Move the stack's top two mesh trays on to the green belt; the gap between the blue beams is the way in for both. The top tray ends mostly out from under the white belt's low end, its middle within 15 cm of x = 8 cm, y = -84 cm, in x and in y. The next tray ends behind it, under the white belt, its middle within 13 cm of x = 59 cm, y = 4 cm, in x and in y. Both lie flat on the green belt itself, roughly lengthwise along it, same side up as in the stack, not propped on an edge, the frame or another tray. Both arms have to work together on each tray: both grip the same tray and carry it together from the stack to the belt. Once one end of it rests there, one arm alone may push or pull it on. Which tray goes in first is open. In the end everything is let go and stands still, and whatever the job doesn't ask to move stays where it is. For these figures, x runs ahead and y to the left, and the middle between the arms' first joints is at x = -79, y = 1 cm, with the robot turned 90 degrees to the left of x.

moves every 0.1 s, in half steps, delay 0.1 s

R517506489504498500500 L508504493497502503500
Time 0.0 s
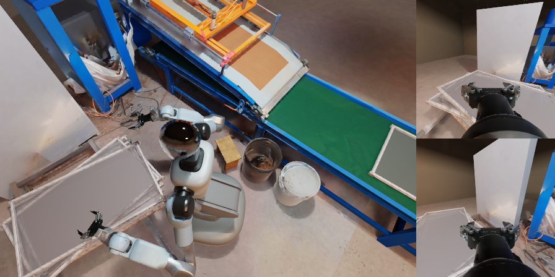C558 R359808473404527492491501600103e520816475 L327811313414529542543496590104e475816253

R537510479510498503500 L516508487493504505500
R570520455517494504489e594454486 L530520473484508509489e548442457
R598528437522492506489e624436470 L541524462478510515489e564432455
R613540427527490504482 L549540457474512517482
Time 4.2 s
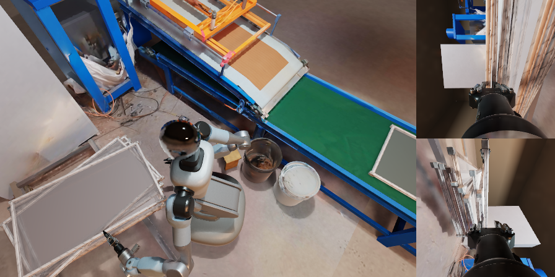C558 R418867426401501487499400502043e559806433 L334869306424502565501600498026e469819255

L520496503
L545498504500494500490
L560498504501490502490
L573498505502490499490e560468478
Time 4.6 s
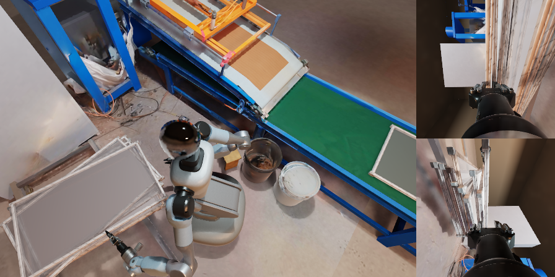C558 R418867426401501487499400502043e559806433 L341869306421502561500600498027e476816254

L578498507502490499490e560464478
L577498510500492500490
L574500512500492500490
L553496509
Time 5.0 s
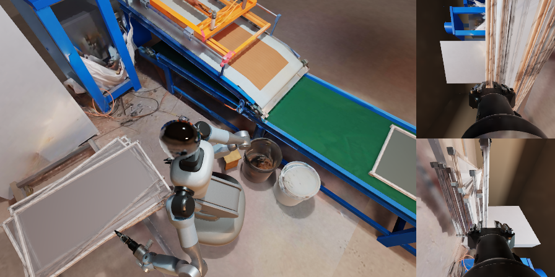C558 R418867426401501487499400502043e559806433 L355869307416502554501600498026e487811251

L538498509502498499490
L517496504
L508498503
L503498503
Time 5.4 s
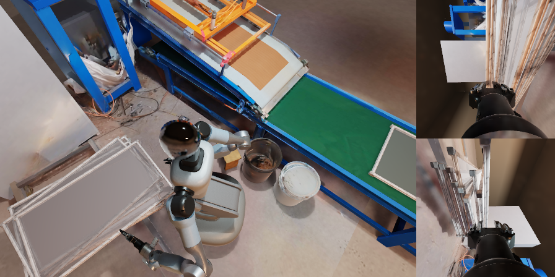C558 R418867426401501487499400502043e559806433 L360869308415502553501600498026e492809251

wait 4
R480504499
R460508497
R433510494
R416512490500498500500e450552526
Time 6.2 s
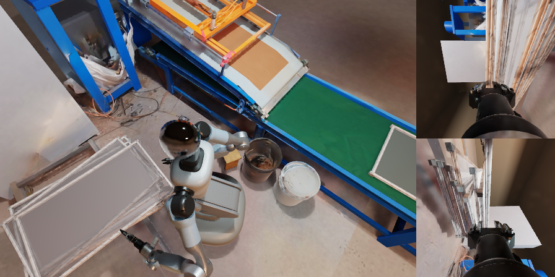C558 R410869425401501487498400501043e555811434 L360869308415502553501600498026e492809251

R418506490498498501494e448548532
R430502491500498500494
R449502492500500500495
R464498495
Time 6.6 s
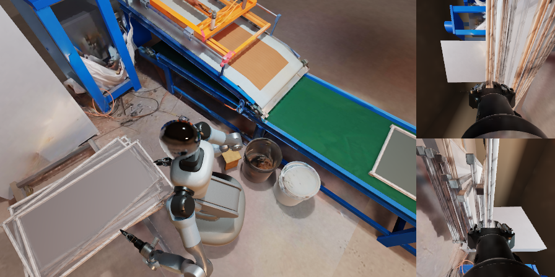C558 R396870424401501486499400501037e547818437 L360869308415502553501600498026e492809251

R483502496499500498462e487508510
R493502499500500500462e494502511
R499500498500500500475
R501504497499500498481
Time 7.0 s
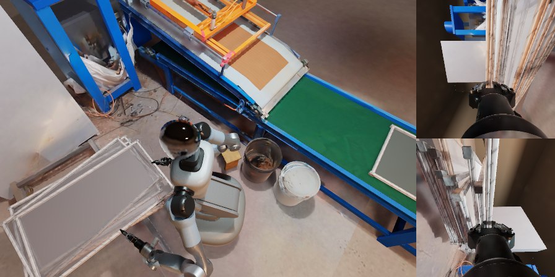C558 R394870423401501486499400501019e545820438 L360869308416502554501600498026e492809251

R501502497499500498481
R501502497499500498481
hold
hold
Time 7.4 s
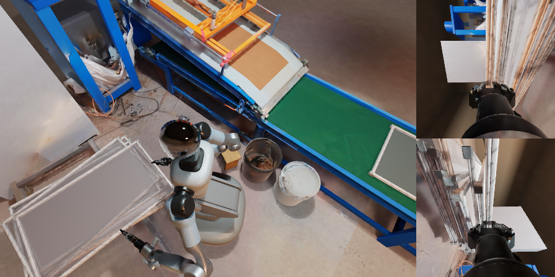C558 R394870423401501486499400501019e545820438 L360869308416502553501600498026e492810251

L499504498500500500531
L499508498500500500531
L500512500500500500526
L500518500497500499509
L505520485
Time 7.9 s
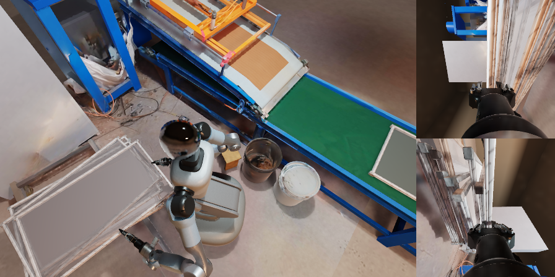C558 R394870423401502486498400501019e545820438 L360869308416500554500600499055e491810252

Re496500512 L510514470
Re495500515 L494514442497496497500
L476514423497492497500
L437512413497490499500
